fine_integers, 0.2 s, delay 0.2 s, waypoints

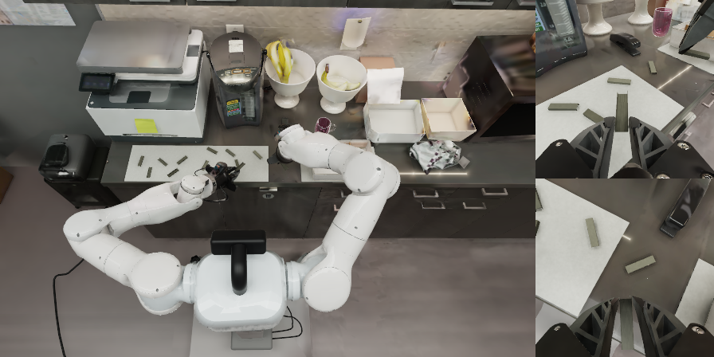R 520 -135 82, 34 12 -93, 45 -89 5, 12. L 473 48 74, 64 -55 -54, -66 -75 0, 14. Camera -158 -44 1167, 48 -3 -88, -3 -100 2
52016,-13514,8164,-29657,-7270,-5710,1161,47301,4807,7396,23391,-8779,12819,1369

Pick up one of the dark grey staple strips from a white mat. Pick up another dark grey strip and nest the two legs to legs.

52105,-16263,8814,-30119,-4961,-6097,844,47087,-1157,8449,22989,-9098,12777,856
